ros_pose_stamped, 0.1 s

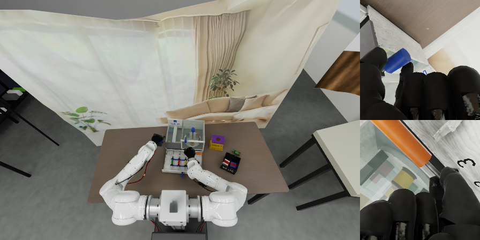R 491 -84 71, 34 16 -92, -94 5 -34, 2, tips -13 -149 190, 3 -150 173, -18 -126 102, 0 -129 94, 5 -127 81. L 555 155 154, 15 -27 -95, 98 -7 18, 33, tips -25 139 192, -12 172 189, -16 121 101, -5 122 92, 9 124 83. Camera -127 -53 1317, 62 3 -78, 1 -100 -3
right_pose: {position: {x: 0.4909, y: -0.0838, z: 0.0707}, orientation: {x: -0.687, y: 0.700, z: -0.065, w: 0.183}}
right_gripper: {position: 0.0025}
right_thumb: {thumb_x: -0.0129, thumb_y: -0.1488, thumb_z: 0.1898}
right_index: {index_x: 0.0027, index_y: -0.1498, index_z: 0.1733}
right_middle: {middle_x: -0.0183, middle_y: -0.1256, middle_z: 0.1024}
right_ring: {ring_x: -0.0004, ring_y: -0.1290, ring_z: 0.0935}
right_little: {little_x: 0.0052, little_y: -0.1266, little_z: 0.0812}
left_pose: {position: {x: 0.5548, y: 0.1546, z: 0.1543}, orientation: {x: 0.732, y: 0.663, z: -0.035, w: 0.152}}
left_gripper: {position: 0.0331}
left_thumb: {thumb_x: -0.0251, thumb_y: 0.1391, thumb_z: 0.1917}
left_index: {index_x: -0.0120, index_y: 0.1723, index_z: 0.1888}
left_middle: {middle_x: -0.0161, middle_y: 0.1214, middle_z: 0.1006}
left_ring: {ring_x: -0.0053, ring_y: 0.1220, ring_z: 0.0916}
left_little: {little_x: 0.0092, little_y: 0.1242, little_z: 0.0831}

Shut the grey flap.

right_pose: {position: {x: 0.4907, y: -0.0824, z: 0.0665}, orientation: {x: -0.688, y: 0.700, z: -0.064, w: 0.183}}
right_gripper: {position: 0.0000}
right_thumb: {thumb_x: -0.0130, thumb_y: -0.1487, thumb_z: 0.1899}
right_index: {index_x: 0.0027, index_y: -0.1500, index_z: 0.1734}
right_middle: {middle_x: -0.0185, middle_y: -0.1257, middle_z: 0.1023}
left_pose: {position: {x: 0.5548, y: 0.1547, z: 0.1544}, orientation: {x: 0.732, y: 0.663, z: -0.035, w: 0.152}}
left_gripper: {position: 0.0356}
left_thumb: {thumb_x: -0.0244, thumb_y: 0.1397, thumb_z: 0.1916}
left_ring: {ring_x: -0.0053, ring_y: 0.1220, ring_z: 0.0915}
